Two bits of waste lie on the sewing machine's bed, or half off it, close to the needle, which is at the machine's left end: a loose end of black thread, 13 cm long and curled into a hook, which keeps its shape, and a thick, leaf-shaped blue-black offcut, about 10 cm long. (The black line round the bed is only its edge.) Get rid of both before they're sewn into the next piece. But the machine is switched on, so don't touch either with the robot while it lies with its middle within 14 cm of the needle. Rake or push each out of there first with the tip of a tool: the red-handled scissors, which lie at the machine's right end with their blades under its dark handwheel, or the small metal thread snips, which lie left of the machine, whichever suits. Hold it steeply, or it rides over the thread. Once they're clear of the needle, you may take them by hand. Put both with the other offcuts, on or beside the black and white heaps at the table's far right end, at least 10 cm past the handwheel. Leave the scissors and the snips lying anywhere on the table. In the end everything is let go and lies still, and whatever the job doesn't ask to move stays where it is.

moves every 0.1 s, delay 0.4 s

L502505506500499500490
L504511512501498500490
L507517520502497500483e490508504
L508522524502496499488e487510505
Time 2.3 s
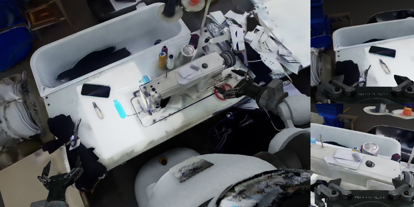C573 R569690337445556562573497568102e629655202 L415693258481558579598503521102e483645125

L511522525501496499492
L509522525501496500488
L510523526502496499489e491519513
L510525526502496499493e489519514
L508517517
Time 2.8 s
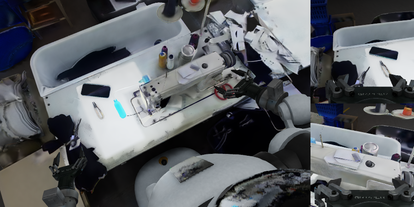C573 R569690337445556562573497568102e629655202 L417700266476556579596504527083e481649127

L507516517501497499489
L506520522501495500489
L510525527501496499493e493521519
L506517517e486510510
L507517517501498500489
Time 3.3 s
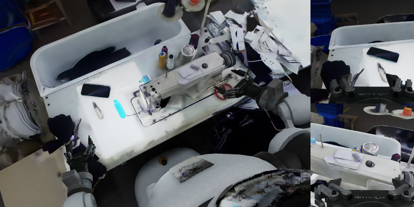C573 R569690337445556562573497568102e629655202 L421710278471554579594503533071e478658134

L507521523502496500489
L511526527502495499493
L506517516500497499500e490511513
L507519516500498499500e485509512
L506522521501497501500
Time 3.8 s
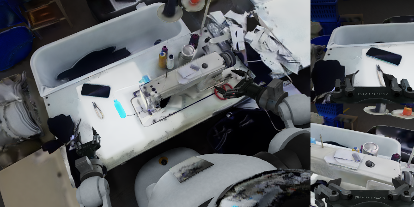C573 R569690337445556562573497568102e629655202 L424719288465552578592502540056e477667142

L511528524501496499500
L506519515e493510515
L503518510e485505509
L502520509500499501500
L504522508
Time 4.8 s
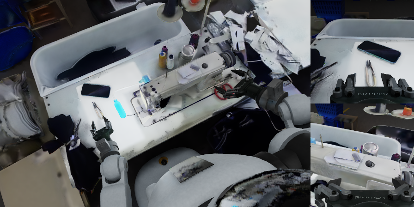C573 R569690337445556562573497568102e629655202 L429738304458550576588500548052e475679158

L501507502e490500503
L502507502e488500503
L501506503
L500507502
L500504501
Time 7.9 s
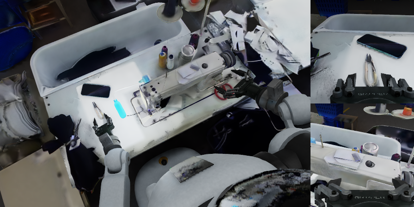C573 R569690337445556562573497568102e629655202 L427749310456550575586500551052e465682167

L499505500
L500506500
L501505500
L502505500
L502507500
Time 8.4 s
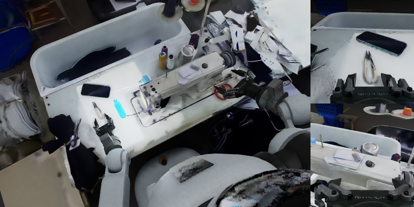C573 R569690337445556562573497568102e629655202 L427752311456550575586500551052e464683167

L500500500
L500500500500500500500
hold
hold
L501501499500500500460
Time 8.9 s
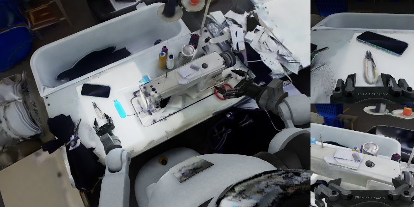C573 R569690337445556562573497568102e629655202 L427753311455549575586500551052e463683168

L501501499500500500460
L501501499500500500460
L500501499500500500472
L500501500500500500472
L500501500500500500472
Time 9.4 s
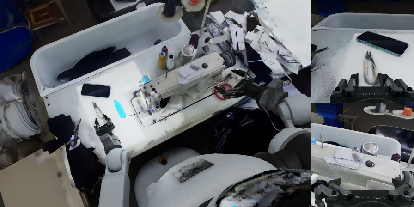C573 R569690337445556562573497568102e629655202 L426752311455549575586500551035e463683168

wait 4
L501493499
L501485498
L507483495498502499490
L512484493496504498490
L520484487494507497490
L524481484493509497490
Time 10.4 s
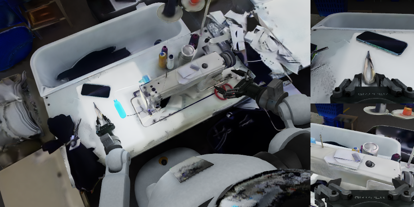C573 R569690337445556562573497568102e629655202 L427752311456549575586500551029e463682167

L523481487494509497490
L525480489494509497490
L528482487492509497490
L528482488493508497490
L529482490493507497490
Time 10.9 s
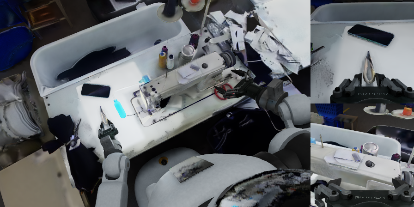C573 R569690337445556562573497568102e629655202 L436747303467560572591501541029e460678160

L533485490492507498490e482496504
L535484493492508498490e459492514
L521487498495506499490
L520487499496505500490
L530490493492506499490
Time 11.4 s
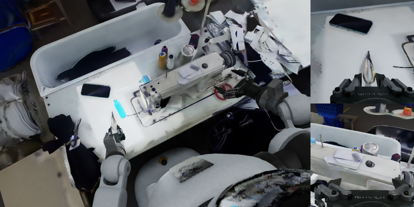C573 R569690337445556562573497568102e629655202 L451742295481574565596501528029e454674157

L535486494491508499490e445487545
L522487498495506500490e465491533
L523489499496505500490
L531491495493504499490
L537488497492505498490e485502547
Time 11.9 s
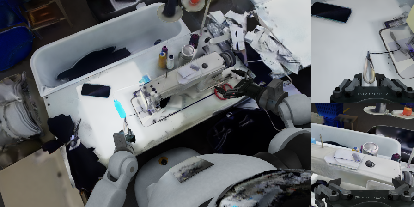C573 R569690337445556562573497568102e629655202 L466739290490584554598501518029e435670167

L522490500496504499490e485497535
L520493508498500500490
L528497508496496500490
L536496512496496499490
L520498507498497499490e505506532
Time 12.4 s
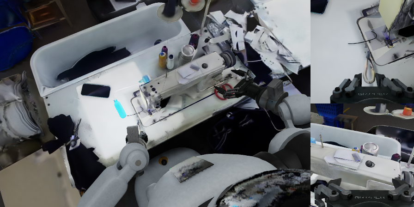C573 R569690337445556562573497568102e629655202 L480735287496590543600500509029e425671187

L518499509499496500490e487492547
L518499511498495501490
L521498512498496500490
L509498512499497503490e485464569
L510499508
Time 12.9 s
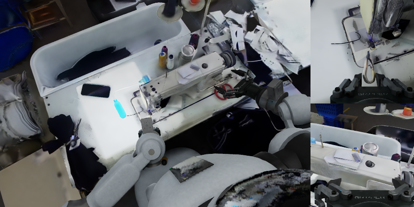C573 R569690337445556562573497568102e629655202 L493734291495593537599499516029e431676203

L506499506500499501490
L505500503
L505499503500498500490e502487522
L506499503e501485524
L505498505500499501490
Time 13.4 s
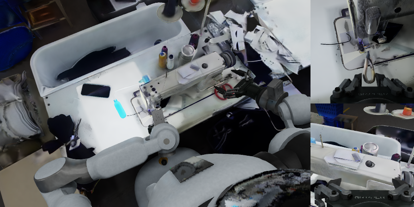C573 R569690337445556562573497568102e629655202 L502734295493594533598500522029e424663236

L505499503
L504499503499498500490e502488518
L504499503e501483522
L501498504
hold
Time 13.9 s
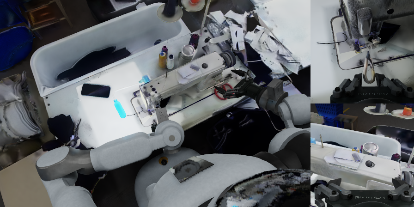C573 R569690337445556562573497568102e629655202 L505734297492594532597500524029e425659244

hold
hold
L497503509506497502490
L495507517511494504490
L494511517510494504490
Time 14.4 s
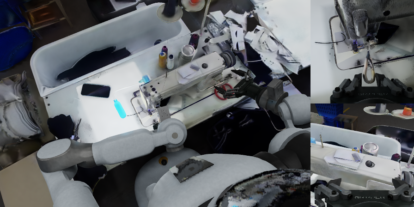C573 R569690337445556562573497568102e629655202 L507734297491595531597500526029e426655249

L492512518508495503490e506497510
L492512518507495503490e506495511
L492510518506496503490
L494512511503497502490
L495513506
L501508503500501500490
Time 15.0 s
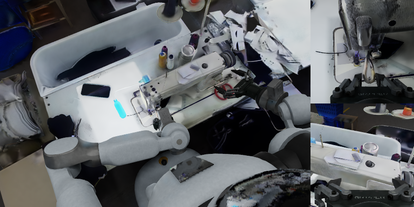C573 R569690337445556562573497568102e629655202 L504738306483588545594500535029e429657251

L505503501e502495507
L510500500499503500490e504494510
L512498502499504500490
L513498501499504499490
L514499501499504499490
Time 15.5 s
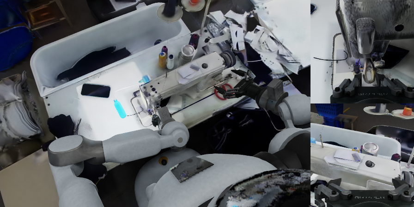C573 R569690337445556562573497568102e629655202 L502743311480585548593500538029e431657253

L514498502499504500490
L515498502498504500490e508495511
L514498502498503500490e508494512
L513498504499504500490
L514499502499504500490
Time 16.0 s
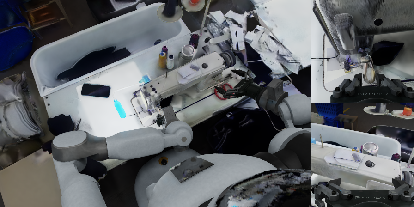C573 R569690337445556562573497568102e629655202 L509743311484587547595500532029e434656256

L512498502499504500490
L508499501
L506499502499502500490
L508499501
L508497503500502499490
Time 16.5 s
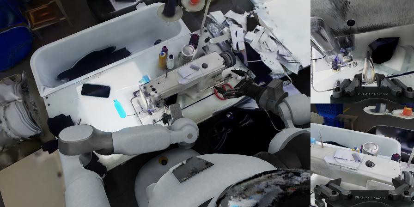C573 R569690337445556562573497568102e629655202 L516742312487588546597501525029e438655261

L505498502e502494506
L504498501e502493507
L505499501499502500490
L505500500
L503499502
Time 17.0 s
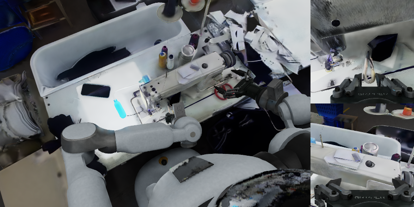C573 R569690337445556562573497568102e629655202 L520742312490589545598500522029e440654262

L504498501
L502499501
hold
hold
hold
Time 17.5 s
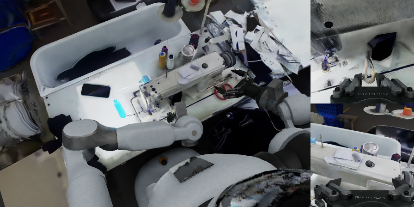C573 R569690337445556562573497568102e629655201 L522742313491589544598500520029e441653264

hold
R496507496499501499500 L497494493499501500490
R493514493497503498500 L493490486498502500490
R487522487495504498500e505491496 L486487479496503499490
R483526485494504498500e507489497 L482486475495503498490
R482527482493503498500 L482486477496503498490
R483525484494504498500 L481488477496503497490
R483526485494505498500e502499501 L478491477495503497490e468478487
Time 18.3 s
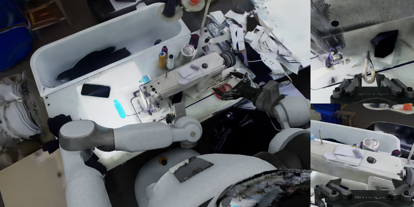C573 R568694336449559563576496565102e628655200 L520739309491590542598501519029e438651263

R481526485494504498500e506499505 L475491476495503497490e468475486
R481527483494503497500 L473493478495500498490
R481527485494504497500 L471495479495497498490
R481527487494505498500e527499530 L473495482496497498490
R478528491495503497500 L470497489497494500490
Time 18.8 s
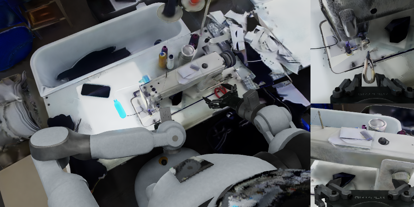C573 R561708329458568560581499558102e629653201 L508734297497594534599498515029e423644256

R476529498495503498500 L469500495498490501490
R477525500496502498500e513518549 L471501499499490501490e488487490
R478524505496503498500e503522547 L480501501499493501490e493486498
R475525508496504499500 L485501504500494501490
R476523510497503498500 L487502505500495501490
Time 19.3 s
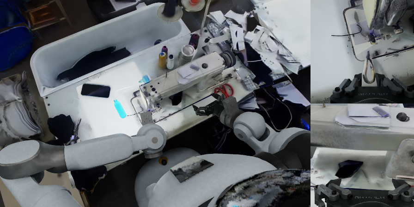C573 R552722323467576557587500550102e636656213 L492733288496597526597498522029e411636246

R478522507497503499500e485523533 L492502503500497501490
R481518508498503499500 L498500502e500490507
R485516506498503498500 Le501488509
R486513504498502499500e490512521
R489511504498501500500e497506523
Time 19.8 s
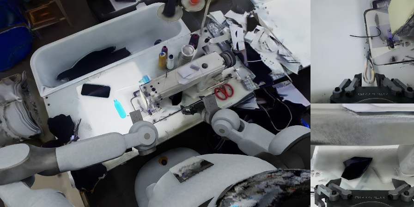C573 R541735326473580553590501543102e635668233 L483734289491597523594500533029e408633244

R495507504
R496505503500501499500 Le501490507
R495505502e501501519 Le501488508
R494505501499501500500e504499525
R497505503
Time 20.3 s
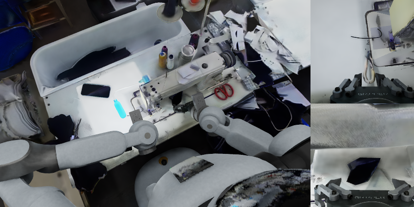C573 R534741329477583551592501540102e630674243 L483734289491597524594501534029e408630246

R496504502
R496505502499501499500e501499519 Le501489507
R496504502e503497524 Le501487508
R499501503
hold
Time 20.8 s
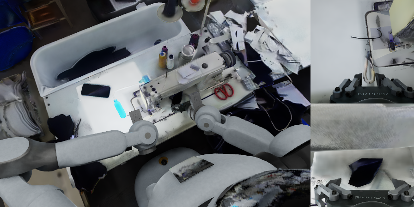C573 R532744330478583551592501538102e630675250 L483734289491597524594501534029e408628247

hold
hold
hold
hold
hold
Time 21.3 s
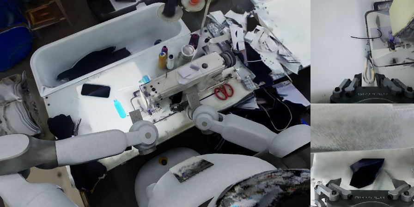C573 R531745330479584550593501537102e630674256 L483734289491597524594501534029e408626249

hold
R498504502500502500500 L498501508500498500490
R497507505500504500500 L496502515500496501490
R494512507500506500500e490506513 L493503526501495502490
R494515510500508500500e487507517 L491504530501493503490
R495515509500504500500 L491503527501494503490
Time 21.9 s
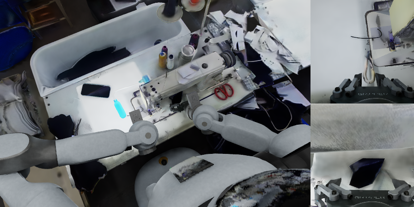C573 R531745331480584551593501537102e629675256 L483734289491597524594501535029e409625250

R495514507 L493503522501495502490
R497511505 L495508511500497501490
R498507504e500498513 L497512504e505500507
R498503502500500500481e502496515 L499512500e505498507
R500501502501500499481 L497509501
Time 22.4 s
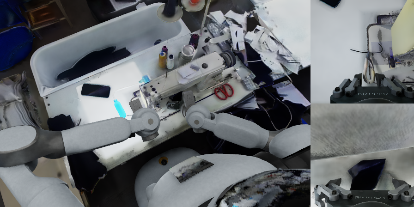C573 R529751334484584552596501528102e625677260 L481735301486596524591503542029e412626254

R499500500501500500460 L498504499499499500490
R500500500500500500460 L500502496498500499490
R500500500500500500469e503496509 L501500491496500498490
R500500499500500500476e503496511 L502499488494500497490
R500500499500499500476 L504499486497501498490
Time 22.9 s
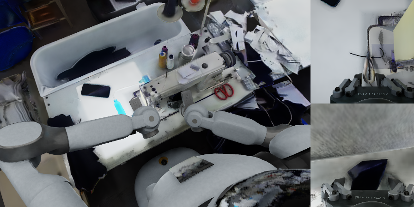C573 R529754336484584552596501527082e624677264 L480739303485596523590503544029e414626257

R500500499500500500476 L505499485
L507501480500501499490
L506501479
R500496498e504496509 L505501479500501499490
R501493498e505494509 L506501480
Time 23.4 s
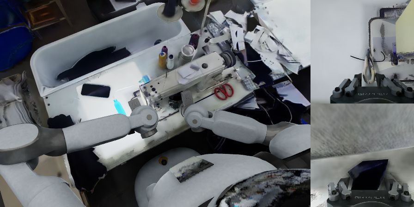C573 R529754336484584553596501528070e625676267 L481739298488598519590503543029e413626255

R504487497500496500490 L506502479499501499490
R507484494500494500490 L506502480500502499490
R510485493501492500490 L505501480
R509487492500491500490 L506501478499501498490
R507493496500495500490 L506501479
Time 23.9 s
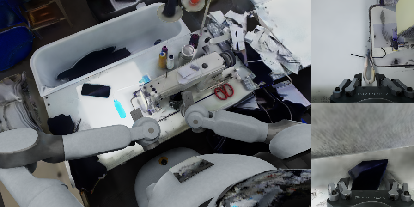C573 R529752335484584552596501528070e627674269 L484739289490598519591501542029e412627253

R502497500e506491509 L506502480500501499490e500501500
Re502494510 L507501480e501501501
R500499501 L506501482
L504501488
L503501488500501499490
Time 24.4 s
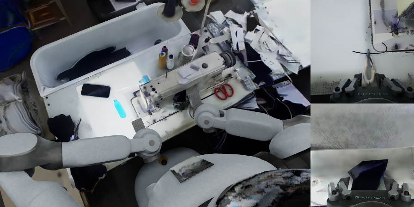C573 R533747332478584550592501539070e635667271 L487740279493598520591499541029e410628251

L502500490
L502501489
Re501496507 L502501493
Re501496508 L501501493e502497504
L501501493e502496505
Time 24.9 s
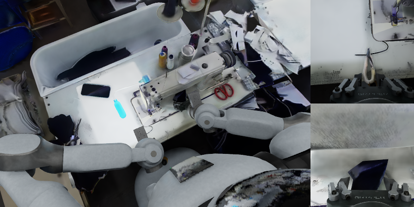C573 R533747332478584550592501539070e636666273 L490740273494598521592498539029e411629251

L501500494
L501500496
L501500497500501499490
L501501496
L500501497
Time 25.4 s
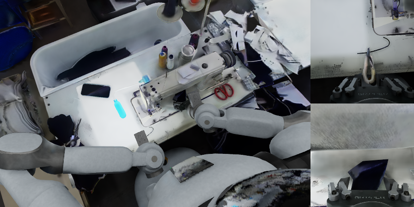C573 R533747332478584550592501539070e636665275 L490740269494598520592497539029e411629251

hold
hold
hold
R506499496500496500490 L499495501
R512498492500493500490 L498489502
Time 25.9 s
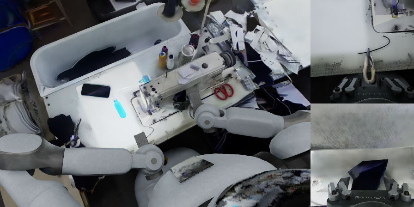C573 R533747332478584550592501539070e637663275 L491740268495598520592497539029e411629251

R524499487500489499490 L502490508499499500490
R529499481500486499490 L508494512498498500490
R526499485500490499490 L507497513
R527500488500491499490 L507498515498498499490
R531500490500490500490 L510498516496497499490
R536502490500491499490 L511497520497497499490e510497513
R536502492500492498490 L508498515497498499490e508497511
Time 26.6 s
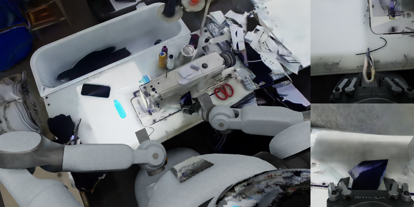C573 R542746327470584546585501553070e647649278 L493737270495598518592497540029e412628253

R537502493499492499490 L506498516499498499490
R538502495500493499490 L507498514499498499490
R540504501500495498490 L504501509
R538504505499496499490 L500505504
R538502510500497498490 L500507501
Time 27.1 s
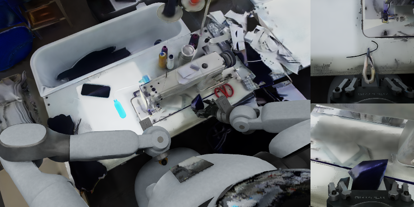C573 R556745322462583541575501566070e656628282 L498736276497599512590498544029e415628257

R538503511 L500506501
R536502513500499499490 L500505501
R536502515 L500505501
R537502515500499499490 L501504499
R537503515 L502502497
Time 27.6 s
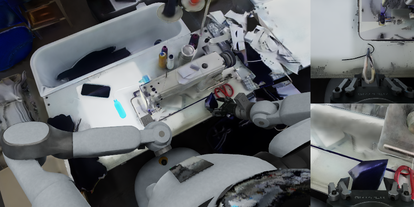C573 R574745325460583538570501572070e657609287 L499737278497599511589497545029e417629258

R538503516 L503501496
R537502516500499499490 L505501493
R537502516 L506501491
R537502516 L506501490
R534501519e496494506 L506500490
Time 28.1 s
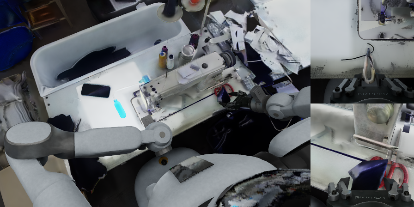C573 R590745333459583538569501573070e656600290 L500739278497599511589497545029e417630259

R532501523e497497505 L507500490
R529500524 L507500491
R524499527 L505500493
R519498532500501499490 L504500494
R517497536 L503501494
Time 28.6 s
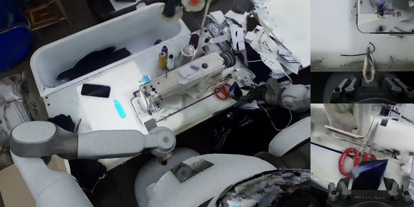C573 R607745341459583537568501573070e655597291 L503739274497599511589497545029e419632260

R517496537501502500490 L503501495
R517497536 L502500496
R516496536501502500490 L501500497
R517496537501503500490
R517497537
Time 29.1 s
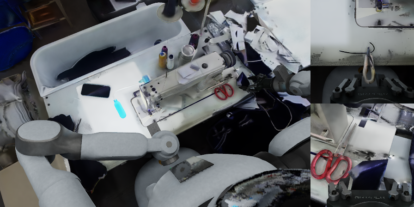C573 R618745355460584536569501573070e655599291 L505739271498599511589497545029e421633261

R516497536502502500490
R514500533502503500490
R511503528
R508503523
R507504520
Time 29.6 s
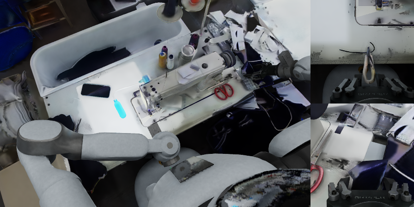C573 R626744372461584538571501571070e657609287 L506739270498599511589497545029e421634261

R505505515
R503505512
R503504509
R503504507
R502504503 Le502497504
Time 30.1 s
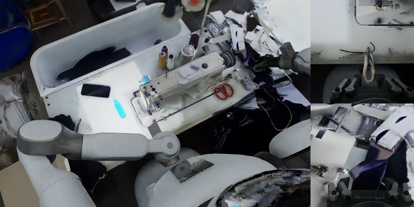C573 R630746383462584539572500570070e656622285 L506739270497599511589497545029e421634261

R502504503 Le502497504
R502504503
R502504504
R502504503
R501503501
